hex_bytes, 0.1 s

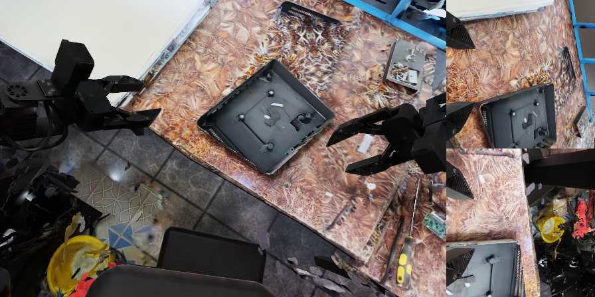R 250 576 147, -55 82 -12, -62 -31 72, 66. L -162 556 269, 62 67 41, 55 0 -83, 71. Camera 684, 0 96 27, 100 0 0

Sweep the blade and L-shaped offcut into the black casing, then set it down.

done
